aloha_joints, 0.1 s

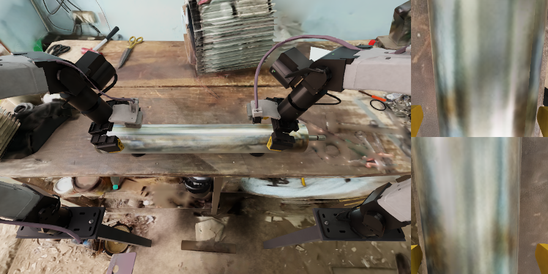R joints 37 92 66 -52 -11 -52, 243 -179 105, 4 28 -96, 100 0 5, 93. L joints -25 85 58 -55 12 65, 240 256 100, 6 -24 -97, -100 0 -6, 94. Camera -82 2 565, 55 1 -84, 1 -100 -1
[-0.428, 1.479, 1.009, -0.954, 0.204, 1.132, 1.00, 0.641, 1.611, 1.150, -0.905, -0.188, -0.916, 0.99]

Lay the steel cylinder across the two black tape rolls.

[-0.427, 1.330, 1.010, -0.952, 0.221, 1.137, 1.00, 0.643, 1.505, 1.151, -0.907, -0.187, -0.914, 1.00]
